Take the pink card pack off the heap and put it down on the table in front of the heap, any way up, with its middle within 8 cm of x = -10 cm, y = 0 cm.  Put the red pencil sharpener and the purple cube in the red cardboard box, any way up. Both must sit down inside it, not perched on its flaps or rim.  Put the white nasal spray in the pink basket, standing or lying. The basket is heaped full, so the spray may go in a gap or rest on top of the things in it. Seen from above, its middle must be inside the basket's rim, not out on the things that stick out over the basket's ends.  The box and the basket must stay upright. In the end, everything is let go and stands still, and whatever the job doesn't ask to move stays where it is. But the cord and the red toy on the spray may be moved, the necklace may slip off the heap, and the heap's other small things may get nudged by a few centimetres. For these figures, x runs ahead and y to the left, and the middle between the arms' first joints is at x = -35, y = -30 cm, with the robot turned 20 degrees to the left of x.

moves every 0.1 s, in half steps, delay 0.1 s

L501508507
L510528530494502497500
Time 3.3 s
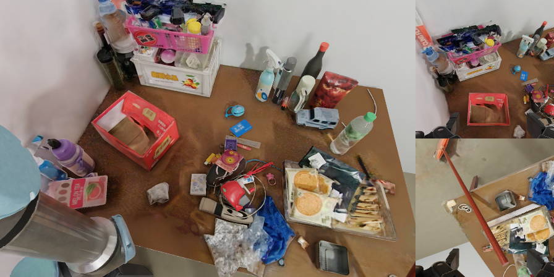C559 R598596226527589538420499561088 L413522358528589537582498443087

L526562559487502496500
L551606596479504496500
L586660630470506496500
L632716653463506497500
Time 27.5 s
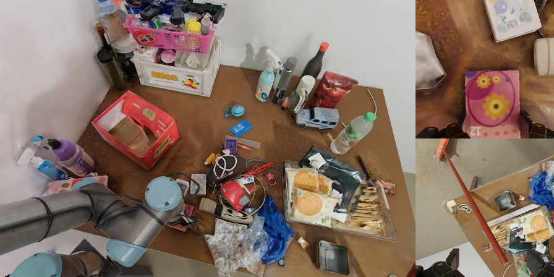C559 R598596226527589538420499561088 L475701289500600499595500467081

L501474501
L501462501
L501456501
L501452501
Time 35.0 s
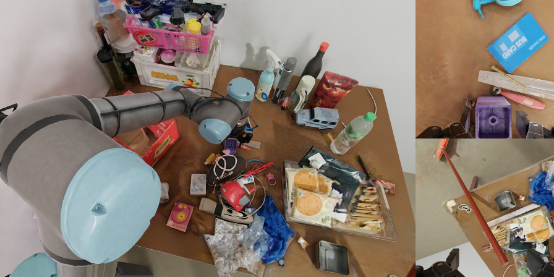C559 R598596226527589538420499561088 L523694360500600500600500491064

L500508497
L500506497
L500504497
hold
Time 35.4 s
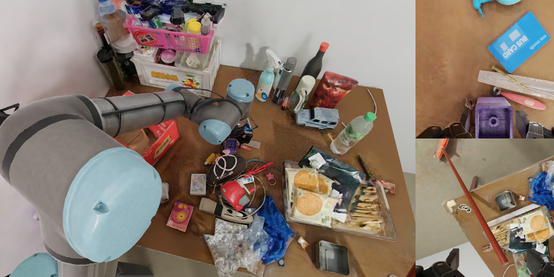C559 R598596226527589538420499561088 L523694360500600500600500491064

hold
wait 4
L500500503500500500460
L500498503500500500460
L500498503500500500460
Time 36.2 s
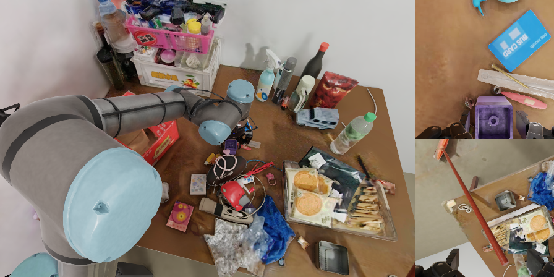C559 R598596226527589538420499561088 L523695360500600500600500491064

hold
L501498504500500500460
L500498503500500500460
L501492510500500500460
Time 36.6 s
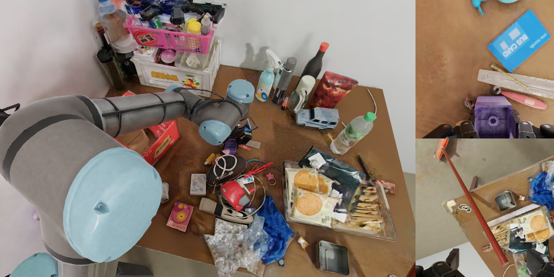C559 R598596226527589538420499561088 L523695360500600500600500490045

L504486516500500500460
L504474518
L506466520
L506460520
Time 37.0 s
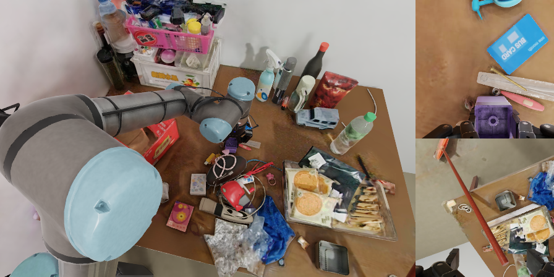C559 R598596226527589538420499561088 L524693361500600500600500490045

L504460518
L503454514
L501452510
L501450507
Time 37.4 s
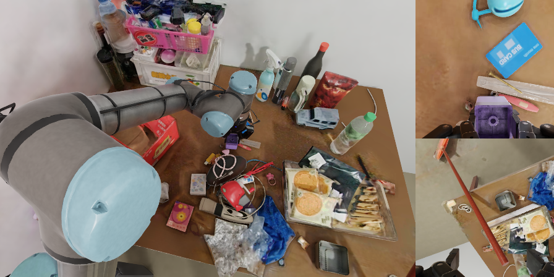C559 R598596226527589538420499561088 L524688363500600500600500490045

L501448507
L500446506
L500446506
L500446506
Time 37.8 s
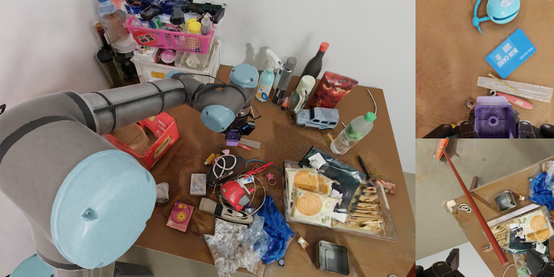C559 R598596226527589538420499561088 L524683364500600500600500490045

L501448504
L501448504
L501448504
L501446504
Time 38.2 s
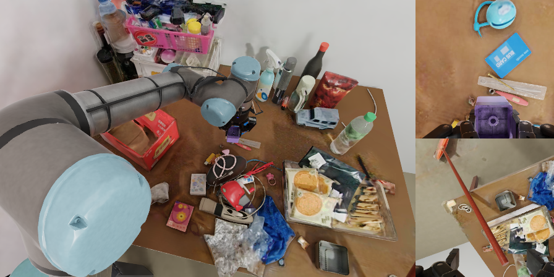C559 R598596226527589538420499561088 L524677364500600500600500490045

L500446506
L500446506
L500444506
L500444506
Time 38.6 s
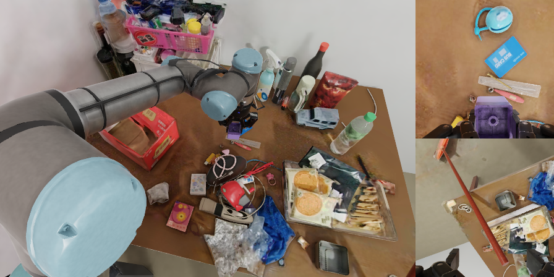C559 R598596226527589538420499561088 L525672364500600500600500490045

L501448504
L500460503
L500472503
L500482503
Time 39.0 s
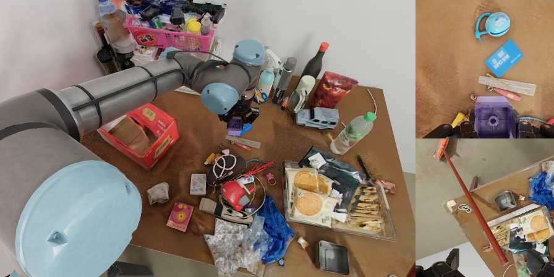C559 R598596226527589538420499561088 L525666365500600500600500490045

L499488501
L499492501
L499494501
L499494501
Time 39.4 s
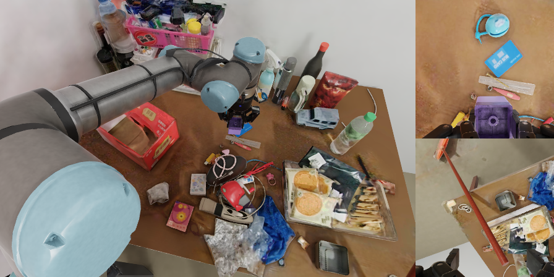C559 R598596226527589538420499561088 L525665365500600500600500490045

L499496501
L499496501
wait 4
L494498503
L473494510500504500490
L442488519500508500490
L401482526499514501490
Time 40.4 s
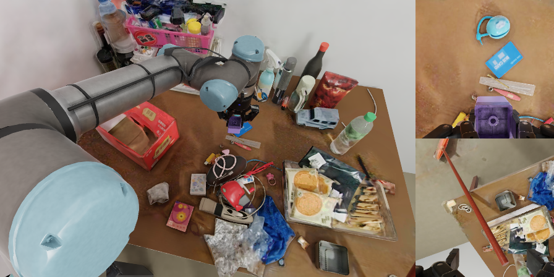C559 R598596226527589538420499561088 L523664365500600500600500490045

L360476533499520501490
L325472535499526501490
L294470532500530500490
L271470524500534500490
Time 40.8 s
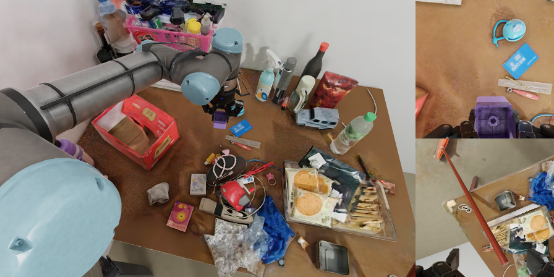C559 R598596226527589538420499561088 L509661369500600500598500483045

L255472511500538500490
L250476497500540500490
L252480480500540500490
L261486466500540500490
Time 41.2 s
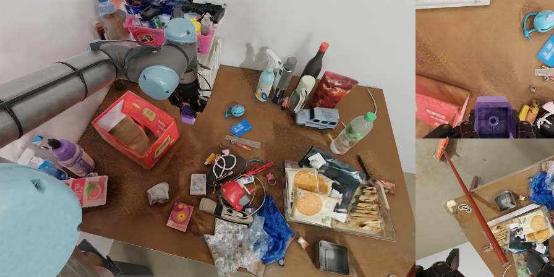C559 R598596226527589538420499561088 L476657371500600500594500466045

L276492453500538500490
L297498446500536500490
L321502442500532500490
L351504443500528500490
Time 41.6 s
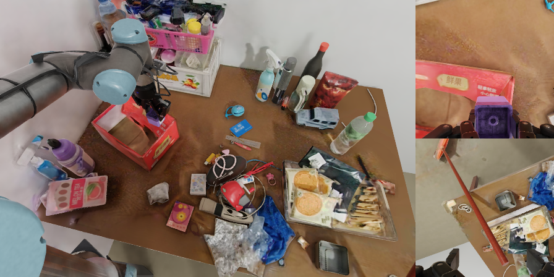C559 R598596226527589538420499561088 L450656366500600500588500452045

L382506448500524500490
L415506461500518500490
L448504473500512500490
L470504485500506500490
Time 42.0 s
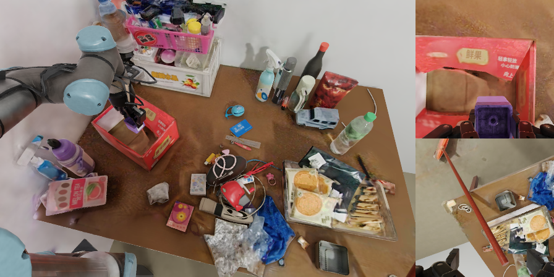C559 R598596226527589538420499561088 L436656360500600500583500444045

L486502492
L493502496
hold
hold
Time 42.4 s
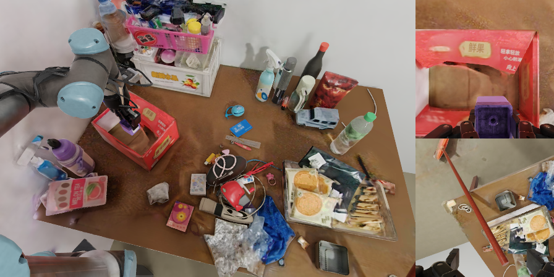C559 R598596226527589538420499561088 L434656359500600500582500443045

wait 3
L503514500
L503524500
L504536499
L504544499
L506548497
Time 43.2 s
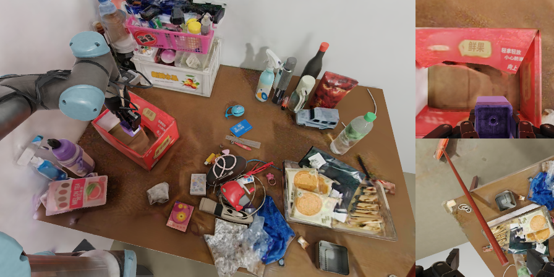C559 R598596226527589538420499561088 L434659359500600500582500443045

L506550497
L506550497
L504542499
L504542499
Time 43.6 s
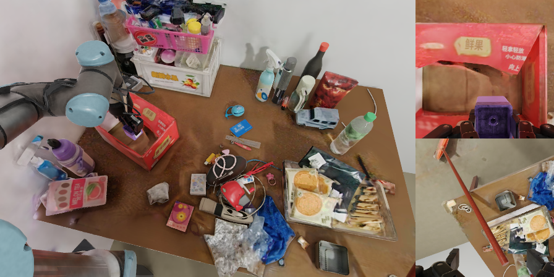C559 R598596226527589538420499561088 L435665359500600500582500443045

L503542500
L503546500
L503548500
L503550500
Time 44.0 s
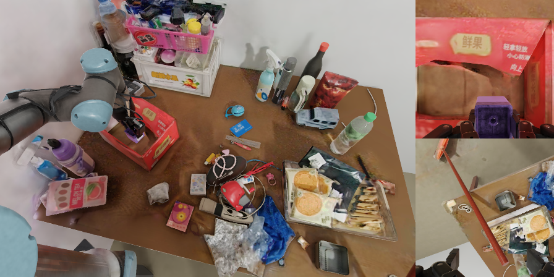C559 R598596226527589538420499561088 L435670359500600500582500443045

L501550499
L501548499
L501542499
L500540500
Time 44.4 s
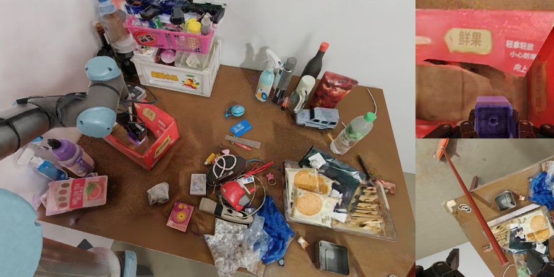C559 R598596226527589538420499561088 L435676359500600500582500443045

L500538500
L500534500
L500532500
L500530500
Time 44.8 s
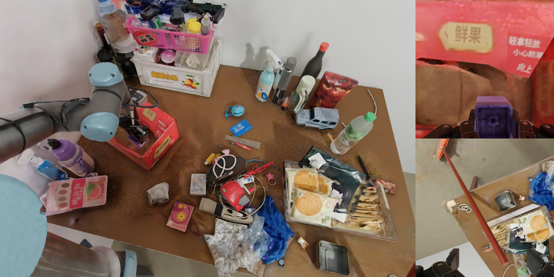C559 R598596226527589538420499561088 L435680359500600500582500443045

L500528500
L500526500
L500522500
L500520500
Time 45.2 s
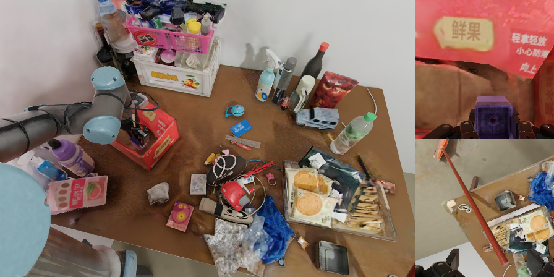C559 R598596226527589538420499561088 L435683359500600500582500443045

L500518500
L500516500
L501516499
L501514499
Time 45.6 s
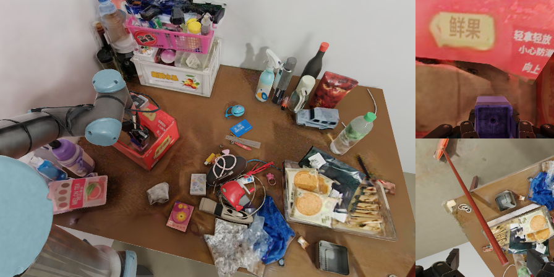C559 R598596226527589538420499561088 L435685359500600500582500443045

L501514499
L501512501
L501510501
L501510501
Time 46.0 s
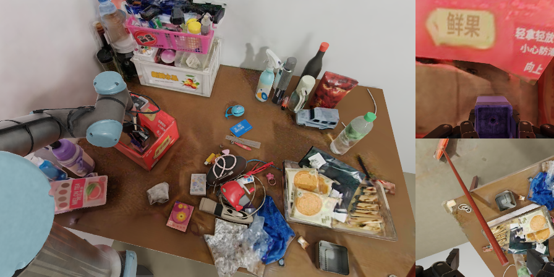C559 R598596226527589538420499561088 L435687359500600500582500443045

L500510500
L501510499
L501510499
L501510499
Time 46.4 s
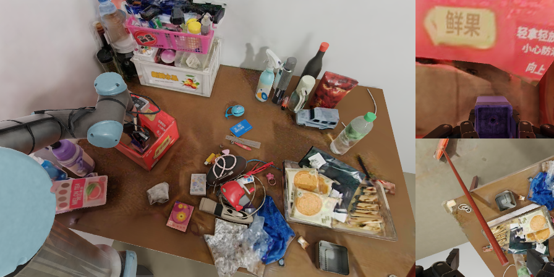C559 R598596226527589538420499561088 L435688359500600500582500443045

L501510499
L500510500
L500510500
L500508500
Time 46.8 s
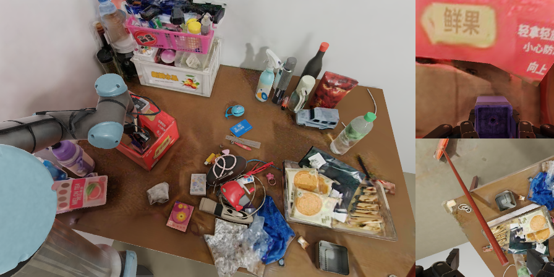C559 R598596226527589538420499561088 L435689359500600500582500443045

L500506500
L500504500
L500502500
hold
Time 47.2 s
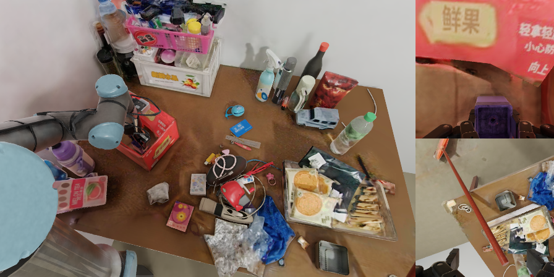C559 R598596226527589538420499561088 L435689359500600500582500443045

L501500499500498500514
L501498501500498500514
L501498501500498500514
L501498501500500500514
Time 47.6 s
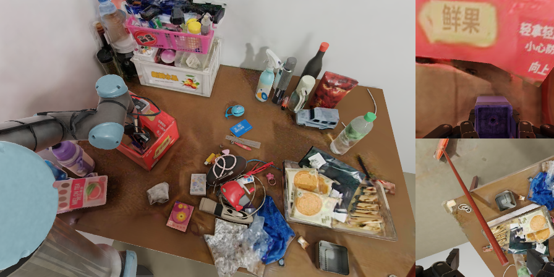C559 R598596226527589538420499561088 L435690359500600500582500443046

L500486500500500500513
L500474500
L501462501
L501452501
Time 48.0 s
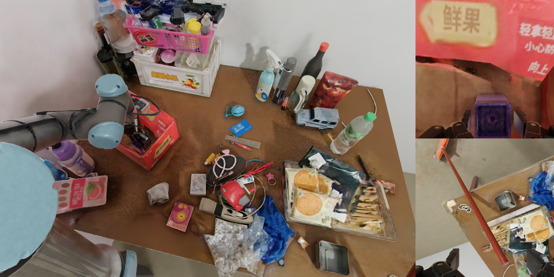C559 R598596226527589538420499561088 L435688359500600500582500443059

L501448501
L501446501
L501446501
L501452501
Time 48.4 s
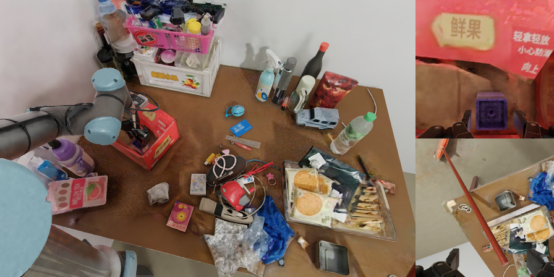C559 R598596226527589538420499561088 L435683359500600500582500443059

L501452501
L501450501
L501448501
L501448501
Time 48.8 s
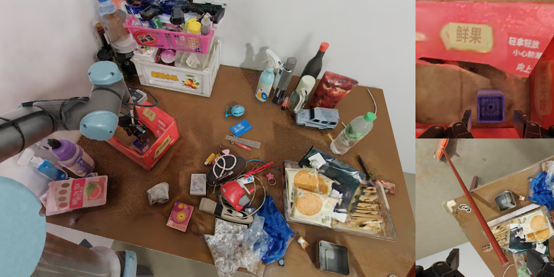C559 R598596226527589538420499561088 L435678359500600500582500443059

L501446501
L500446500
L500446500
L500448500
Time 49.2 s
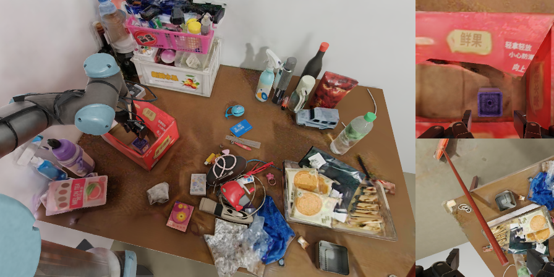C559 R598596226527589538420499561088 L435672359500600500582500443059

L501448501
L501448501
L501448501
L501448501
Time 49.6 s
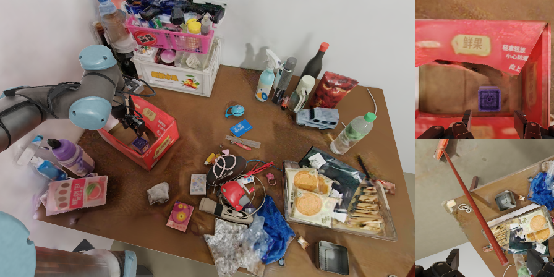C559 R598596226527589538420499561088 L435665359500600500582500443059

L500446500
L500446500
L500446500
L500448500
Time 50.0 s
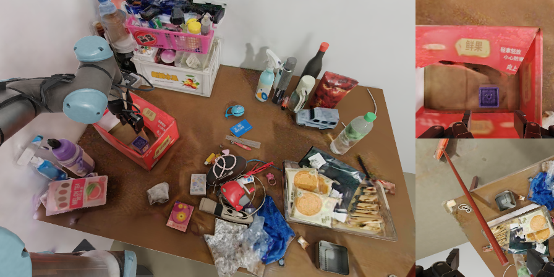C559 R598596226527589538420499561088 L435660359500600500582500443059

L501460501
L501472501
L501482501
L500490500
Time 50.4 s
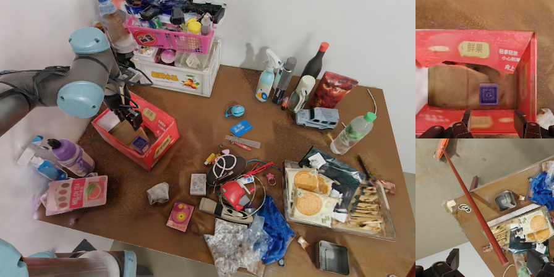C559 R598596226527589538420499561088 L435655359500600500582500443059

L500494500
L500496500
hold
hold
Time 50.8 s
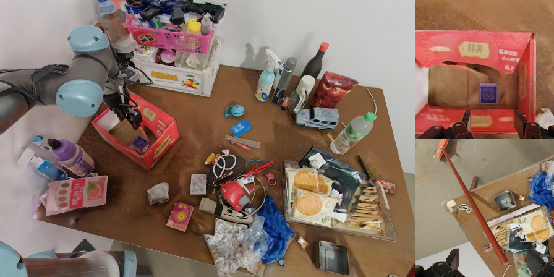C559 R598596226527589538420499561088 L435655359500600500582500443059

hold
L504500499500502500500
L514502497500508497500
L528506494500518494500
L547512490499532490500
L565518485499546487500
L585524480498558482500
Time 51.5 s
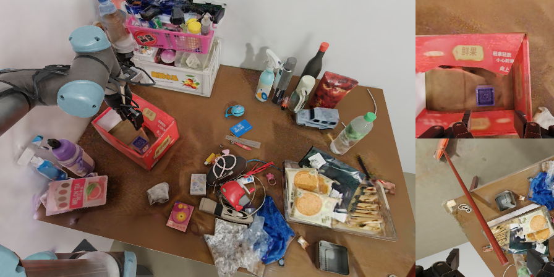C559 R598596226527589538420499561088 L438655359502600500578499438059

L602528474498570479500
L617532467500580475500
L630532460503590472500
L640534450504598470500
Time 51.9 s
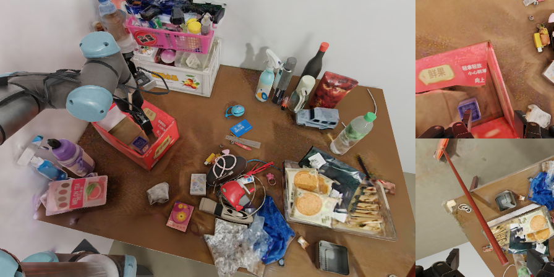C559 R598596226527589538420499561088 L449657356510599498558493419059

L647532443505604466500
L651530435508608463500
L654528427511610460500
L654526421512610459500
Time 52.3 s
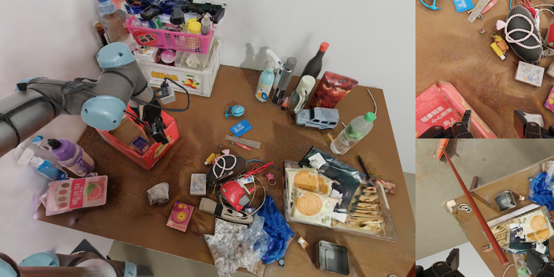C559 R598596226527589538420499561088 L469661349523597493512490401059

L651524416515610459500
L647520411517608457500
L638518409520604457500
L630514409521600456500
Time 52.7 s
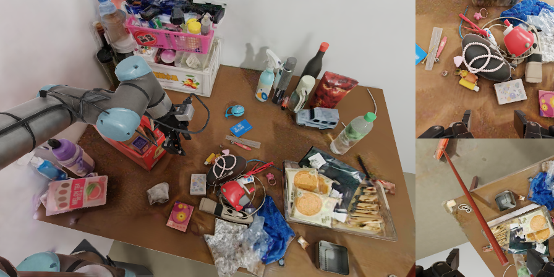C559 R598596226527589538420499561088 L485663340534593486472496404059

L620512410520592457500
L610508412520586457500
L596506417518576462500
L583504425517568466500
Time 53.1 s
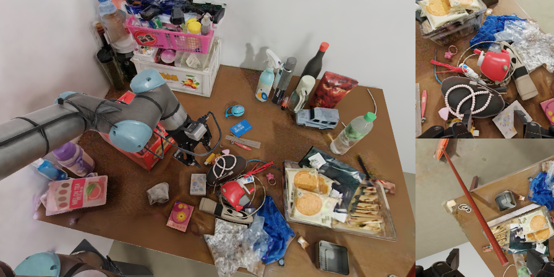C559 R598596226527589538420499561088 L501665329544587478435514426059

L569504433515556470500
L555504447513544476500
L539504460508532483500
L525504474506520489500
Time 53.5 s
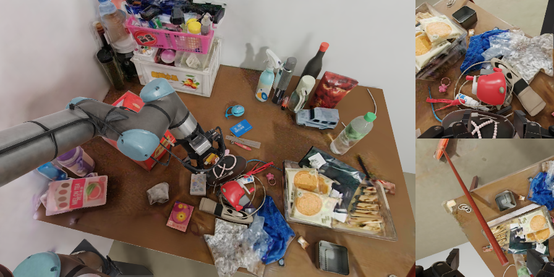C559 R598596226527589538420499561088 L508665322548584473423526442059

L514504483503512494500
L507504490501506496500
L503504494
L501504496
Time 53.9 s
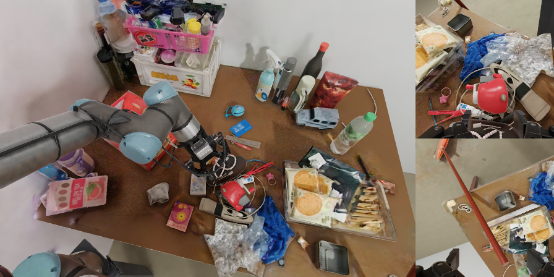C559 R598596226527589538420499561088 L511665320549582472420530447059

L500504497
hold
hold
hold
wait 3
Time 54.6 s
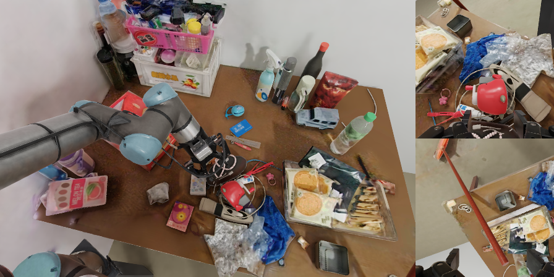C559 R598596226527589538420499561088 L511665319550582472420530448059

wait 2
L507508499499500501528
L513518496497500500528
L520528491497500500528
L520528491499502499528
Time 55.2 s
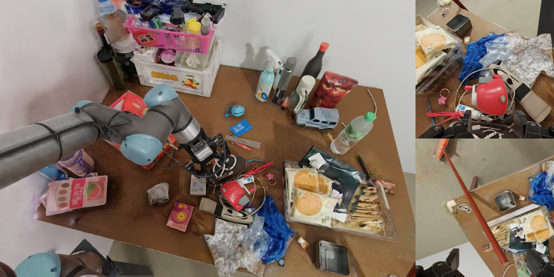C559 R598596226527589538420499561088 L511667319550582471420530447071

L521532487499502499516
L523536486
L523538486497502497500
L521536487
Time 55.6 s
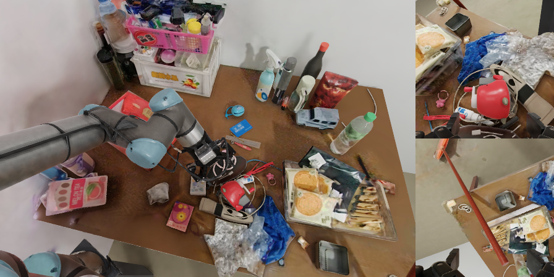C559 R598596226527589538420499561088 L514670318550581470420530448087

L523536486
L523536486
L523536486497500500500
L523534486
